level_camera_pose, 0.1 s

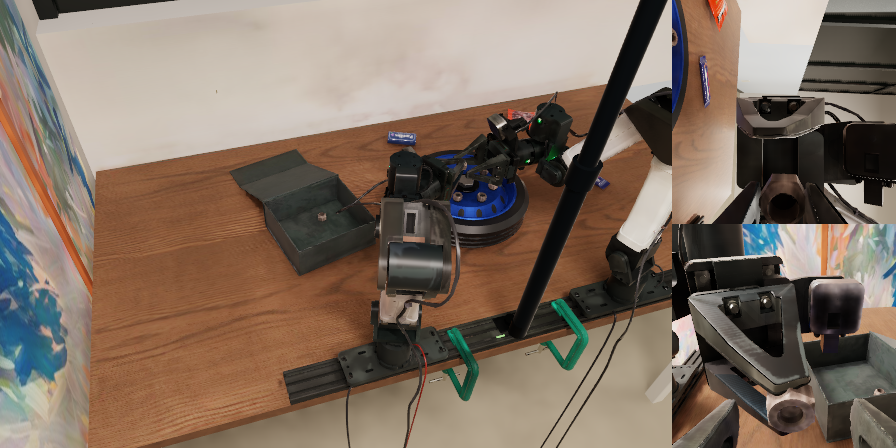R 264 685 863, -95 1 -31, -31 4 95, 52. L 245 680 852, 73 3 68, 0 -100 3, 20. Camera 912, 0 70 71, 100 0 0
R566671466405501469469504595052 L561670463573503568500400503020

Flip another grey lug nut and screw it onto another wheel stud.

R565671466405501469469503595052 L561670463573503568500400504009
